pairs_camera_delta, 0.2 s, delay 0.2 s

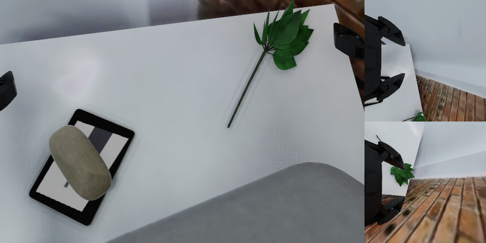R 308 -192 717, -33 -57 76, 91 -39 10, 92. L -342 -94 706, 13 -61 78, 99 12 -7, 92. Camera 841, 0 -29 -96

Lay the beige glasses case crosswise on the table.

L: position x=+7 y=+8 z=+3 rotation rx=-1.2 ry=+1.3 rz=+6.4
